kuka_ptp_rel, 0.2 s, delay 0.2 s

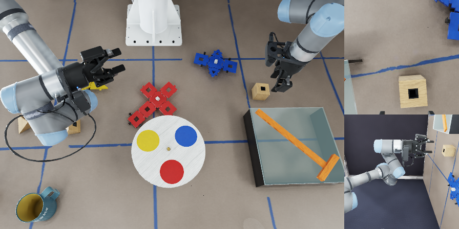R joints 44 -40 42 70 138 134, 414 -96 273, -41 91 0, 0 0 -100, 72. L joints -48 -91 -112 -103 -122 49, 415 452 123, 0 0 -100, -98 21 0, 60. Camera 846 8 819, -41 7 -91, 5 100 5

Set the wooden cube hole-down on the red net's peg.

L: PTP_REL {A1 -0.04, A2 -0.02, A3 0.10, A4 -0.05, A5 -0.07, A6 0.19}
L: GRIP(59.5)
